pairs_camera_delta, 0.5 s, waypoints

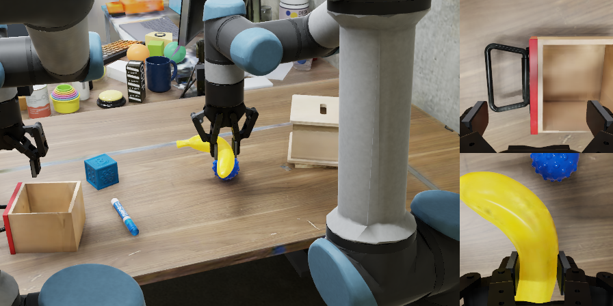R -10 -8 1230, 0 88 48, 98 -10 18, 31. L -405 37 1117, -1 88 48, 100 -2 5, 85. Camera 714, 0 -88 -48

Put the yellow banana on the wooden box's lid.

R: position x=+151 y=-133 z=+116 rotation rx=-0.1 ry=-4.3 rz=-2.3 grip=-11 | L: position x=+0 y=+0 z=+0 grip=+1
